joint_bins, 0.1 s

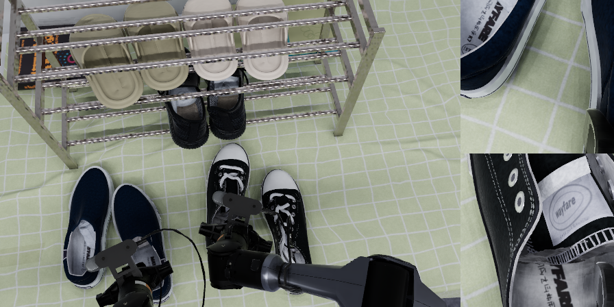R joints 66 119 -83 -37 61 109, 271 22 55, 48 -18 -86, -39 -92 -3, 7. L joints -47 65 -22 44 44 -95, 205 244 69, 49 16 -85, 32 -95 1, 8. Camera 12 75 1017, 41 -5 -91, -13 -99 0

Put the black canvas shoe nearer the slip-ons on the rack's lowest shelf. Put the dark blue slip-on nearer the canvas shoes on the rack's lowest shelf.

133 120 134 128 130 126 0 140 128 118 118 124 157 0
